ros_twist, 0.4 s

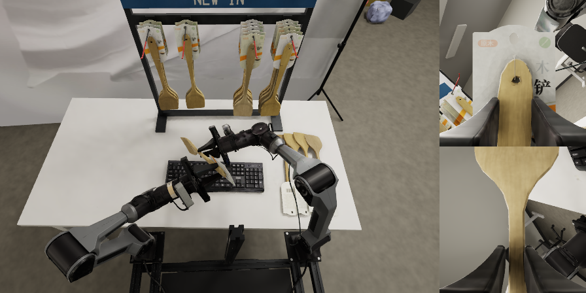R 285 84 249, -15 93 -34, -52 -37 -77, 15. L 161 32 354, 31 -90 29, -51 -42 -75, 27. Camera -146 24 1016, 51 0 -86, 0 -100 0

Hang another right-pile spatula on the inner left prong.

right_twist: {linear: {x: 0.000, y: 0.000, z: 0.001}, angular: {x: 0.00, y: 0.00, z: 0.00}}
right_gripper: {position: 0.055}
left_twist: {linear: {x: -0.005, y: -0.001, z: 0.001}, angular: {x: 0.00, y: -0.01, z: -0.01}}
left_gripper: {position: 0.000}
